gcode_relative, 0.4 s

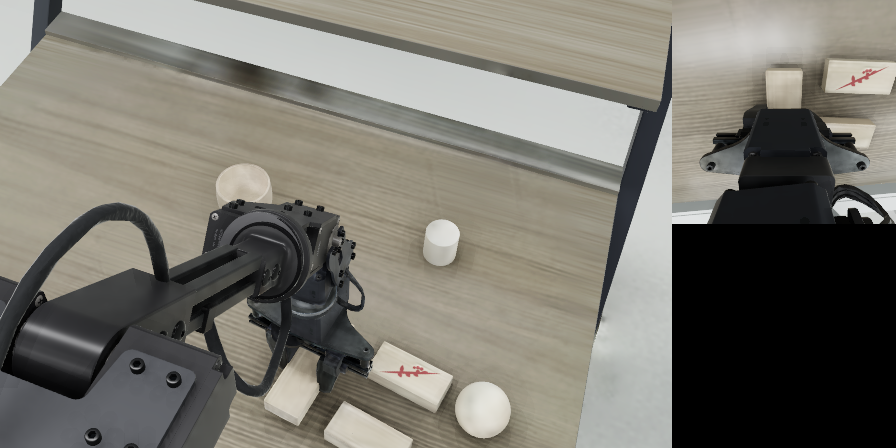R 243 8 31, -3 0 -100, -10 -99 1, 29. Camera -20 -124 593, 56 23 -80, 38 -92 0

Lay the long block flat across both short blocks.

G91 G1 X-6.6 Y-34.4 Z1.9 A0.2 B1.2 C-0.2 S0.0
